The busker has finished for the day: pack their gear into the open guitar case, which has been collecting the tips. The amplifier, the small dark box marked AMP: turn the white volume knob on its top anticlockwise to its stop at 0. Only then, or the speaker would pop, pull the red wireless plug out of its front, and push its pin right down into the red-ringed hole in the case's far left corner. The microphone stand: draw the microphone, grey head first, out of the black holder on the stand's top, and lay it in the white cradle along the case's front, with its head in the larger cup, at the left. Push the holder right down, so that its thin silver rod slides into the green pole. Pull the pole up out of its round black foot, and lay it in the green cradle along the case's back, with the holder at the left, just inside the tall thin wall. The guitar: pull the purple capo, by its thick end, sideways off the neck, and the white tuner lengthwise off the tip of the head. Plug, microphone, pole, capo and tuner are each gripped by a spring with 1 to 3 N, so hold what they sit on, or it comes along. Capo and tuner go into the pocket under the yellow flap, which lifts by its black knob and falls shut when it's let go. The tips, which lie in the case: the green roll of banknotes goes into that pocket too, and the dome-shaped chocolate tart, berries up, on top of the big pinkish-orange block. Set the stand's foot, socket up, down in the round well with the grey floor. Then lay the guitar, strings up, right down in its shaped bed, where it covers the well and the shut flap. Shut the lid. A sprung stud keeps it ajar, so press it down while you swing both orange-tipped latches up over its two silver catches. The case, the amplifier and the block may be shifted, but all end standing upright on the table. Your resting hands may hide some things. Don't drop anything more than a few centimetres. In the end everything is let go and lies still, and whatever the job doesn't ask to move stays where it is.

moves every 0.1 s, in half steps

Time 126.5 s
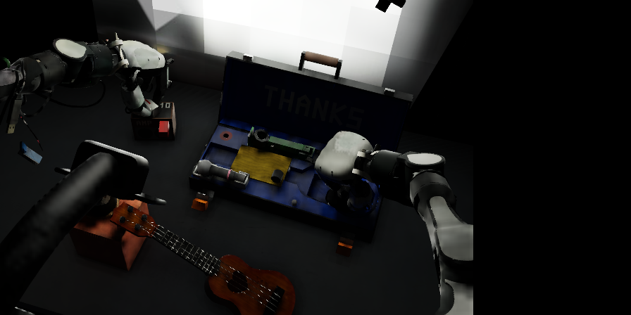C551 R552734415471593479441500581027 L458720460528593475551507586015

R499502503 L508506482496510501490
R501502504 L508506482496510500490
L508506482496510500490
L508506482496510500490
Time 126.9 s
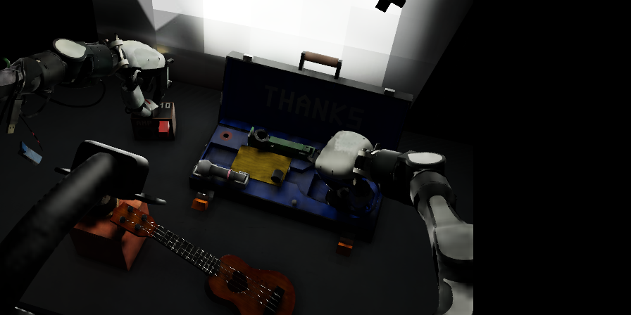C551 R552734415470593479441500581027 L458720460528593475551507586015

R499502503500500500518 L508506482496510501490
R499502503500500500518 L508506482496508501490
R499502503500500500514 L508506482496510500490
R502500499500500500508 L508506482496510500490
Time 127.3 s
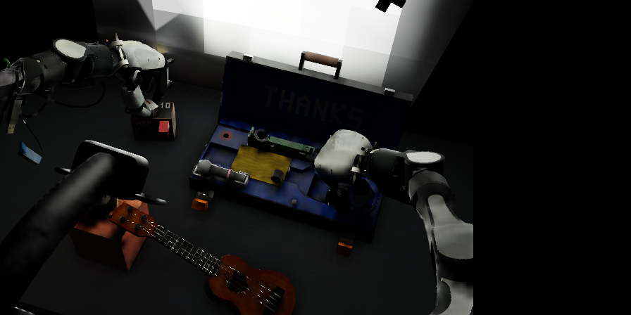C551 R551734416470593479441499581034 L458720460528593475551507586015

R503500497500500500506 L508506482494510500490
R503500497500500500505 L508506482496510501490
R506500498497502499505 L508506482496510501490
R506500498497500499505 L510506481496510501490
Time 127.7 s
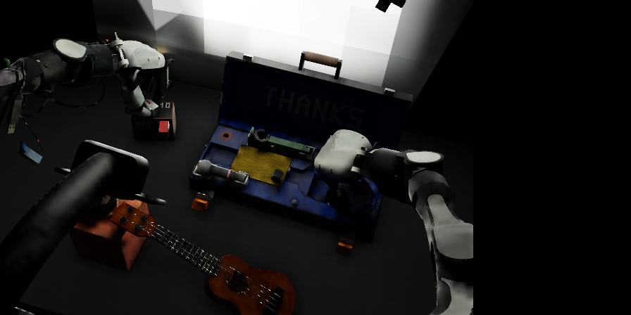C551 R551734416470593479441499581035 L458720460529593475551508586015

R504500499500500500505 L508506482496510501490
R502500499500500500505 L508506482496510501490
R506476498 L508506482496510501490
R507450497 L508506482496510501490
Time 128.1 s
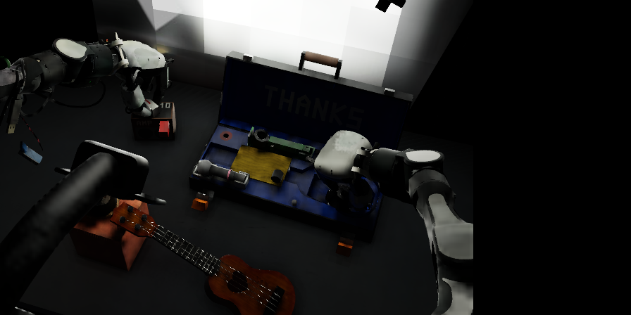C551 R552734415471593477441501580035 L458720460528593475550508586015

R499426503509498496500 L508506482496510501490
R492412512519494495500 L508506482496510501490
R453420512526486490500 L508506482496510501490
R420430516532480488500 L508506482496510500490
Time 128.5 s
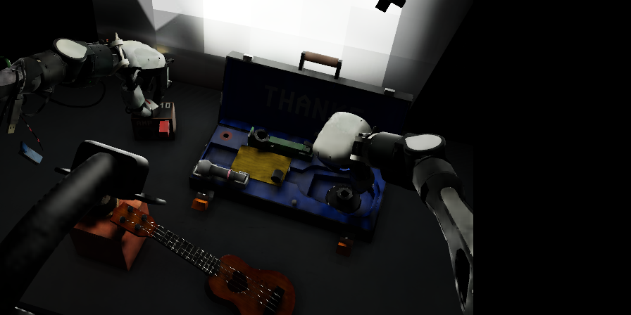C551 R549719417480597488436496577036 L458720460528593475550508586015

R403448516529480491495 L508506482496510500490
R402466512523482493495 L508506482496510500490
R417474513521484492500 L508506482496510501490
R420480514519486493500 L508506482496510501490
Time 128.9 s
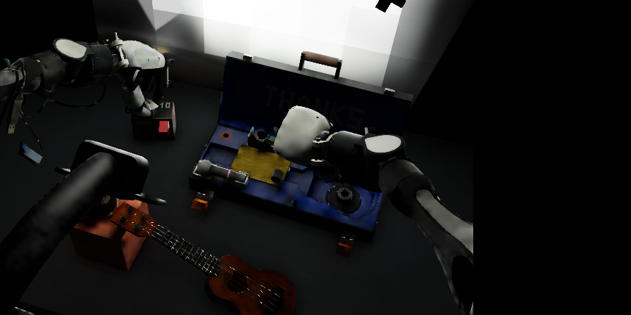C551 R535714419488599500427491568036 L458720460528593475551508586015

R419482518519486495500 L508506482496510501490
R410484517519484495500 L508506482496510500490
R435490510512490498500 L508506482496510500490
R435494510512490498500 L508506482496510500490
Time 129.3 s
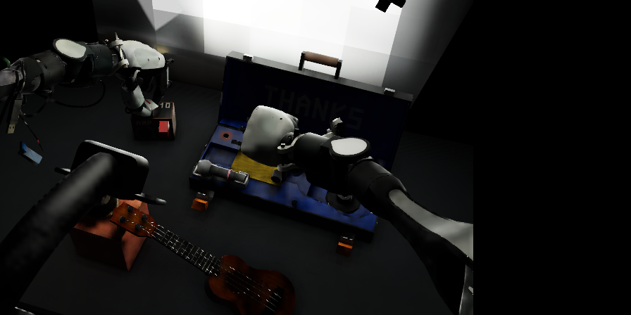C551 R520712423493599513420487558035 L458720460528593475551507586015

R432494518519486493500 L508506482496510501490
R427498517519486493500 L508506482496510501490
R418500515517486494500 L508506482496510500490
R414500516519484493500 L508506482496510500490
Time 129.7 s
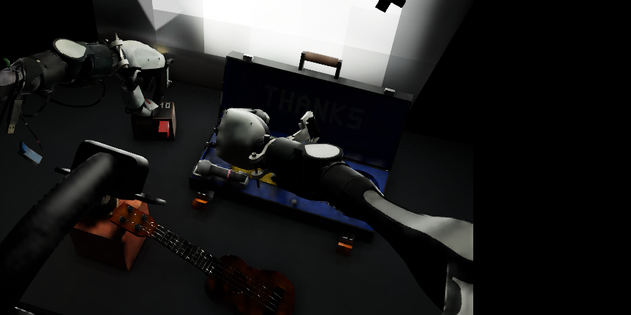C551 R508711427499596526414486549035 L458720460528593475551507586015

R420498516517486494500 L508506482496510500490
R420498516517486494500 L508506482496510501490
R421498522522484489500 L508506482496508501490
R428500519519486493500 L508506482496510501490
